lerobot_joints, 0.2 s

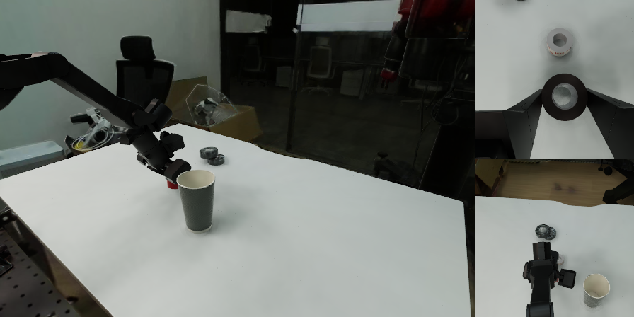R joints 9 133 91 -21 9 16, 528 57 49, 47 -8 -88, -15 -99 1, 48. Camera 78 -471 432, 75 51 -43, 57 -82 1
{"j1.pos": 9.1, "j2.pos": 132.7, "j3.pos": 91.2, "j4.pos": -21.3, "j5.pos": 8.9, "j6.pos": 15.6, "grip.pos": 56}

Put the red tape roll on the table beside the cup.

{"j1.pos": 10.7, "j2.pos": 126.8, "j3.pos": 79.3, "j4.pos": -15.9, "j5.pos": 12.0, "j6.pos": 20.9, "grip.pos": 44}
